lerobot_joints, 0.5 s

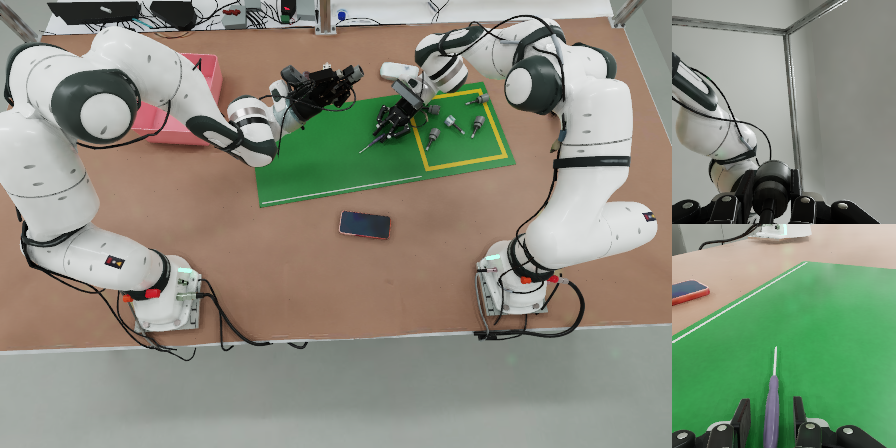R joints 9 55 8 -91 52 102 -144, 470 -165 18, -57 71 -42, 79 62 -2, 34. L joints -21 30 -21 -125 -139 85 79, 424 -46 365, 14 -83 54, -9 53 84, 30. Camera -174 26 1018, 31 -2 -95, -4 -100 1
{"right_j1.pos": 8.9, "right_j2.pos": 55.2, "right_j3.pos": 8.4, "right_j4.pos": -90.8, "right_j5.pos": 51.8, "right_j6.pos": 102.2, "right_j7.pos": -144.1, "right_grip.pos": 39, "left_j1.pos": -21.0, "left_j2.pos": 29.9, "left_j3.pos": -20.9, "left_j4.pos": -124.8, "left_j5.pos": -138.5, "left_j6.pos": 84.9, "left_j7.pos": 78.9, "left_grip.pos": 33}

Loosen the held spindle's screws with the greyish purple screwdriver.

{"right_j1.pos": 8.6, "right_j2.pos": 54.7, "right_j3.pos": 9.1, "right_j4.pos": -92.1, "right_j5.pos": 52.0, "right_j6.pos": 104.1, "right_j7.pos": -145.3, "right_grip.pos": 39, "left_j1.pos": -21.0, "left_j2.pos": 29.9, "left_j3.pos": -20.9, "left_j4.pos": -124.8, "left_j5.pos": -138.5, "left_j6.pos": 84.9, "left_j7.pos": 78.9, "left_grip.pos": 0}
